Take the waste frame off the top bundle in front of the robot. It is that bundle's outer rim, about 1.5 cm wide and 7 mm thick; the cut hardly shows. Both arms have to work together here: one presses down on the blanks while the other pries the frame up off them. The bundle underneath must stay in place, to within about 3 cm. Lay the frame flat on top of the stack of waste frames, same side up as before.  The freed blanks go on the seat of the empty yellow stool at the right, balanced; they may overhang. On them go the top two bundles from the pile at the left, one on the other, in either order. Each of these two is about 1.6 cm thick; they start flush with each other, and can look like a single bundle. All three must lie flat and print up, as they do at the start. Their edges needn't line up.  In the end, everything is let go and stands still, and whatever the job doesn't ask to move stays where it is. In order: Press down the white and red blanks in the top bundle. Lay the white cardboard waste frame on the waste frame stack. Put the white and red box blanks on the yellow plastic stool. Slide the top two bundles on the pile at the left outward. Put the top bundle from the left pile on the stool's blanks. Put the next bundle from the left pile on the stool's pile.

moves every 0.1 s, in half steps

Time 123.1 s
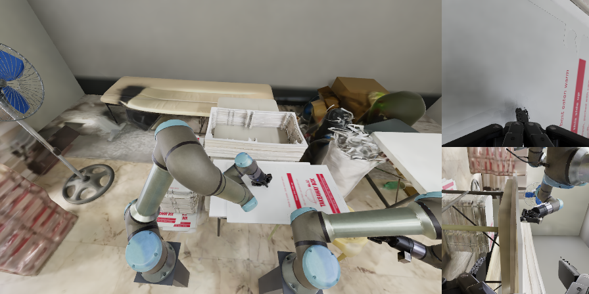C546 R687726324413500549500400500088 L574722380557582505582443508000

L500506500
L500506500
hold
L500504500
L500504500
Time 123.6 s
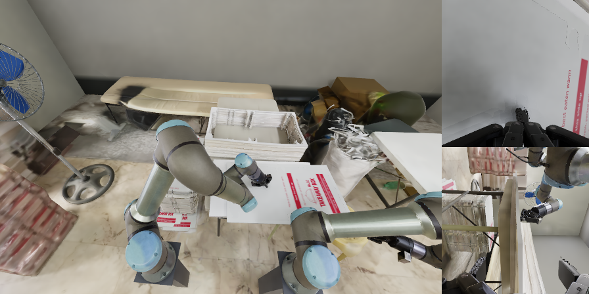C546 R687726324413500549500400500088 L574723380557582505582443508000

L500504500
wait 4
L500502500
L500504500
hold
hold
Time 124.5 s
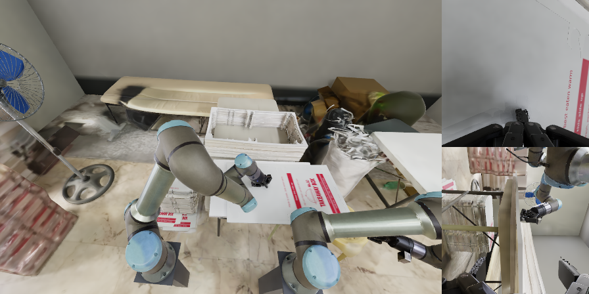C546 R687726324413500549500400500088 L574724381557582505581442508000

hold
hold
L500502500
L500504500
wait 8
R489500506500500500460
R479500510500500500460
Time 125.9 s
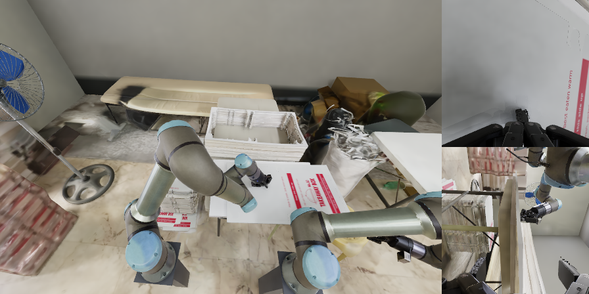C546 R686726324413500548500400500080 L574724381557582505581442508000

R470498516500500500460
R472496515500500498469
R471498518500500498484
R473498517500500500493
R478498512
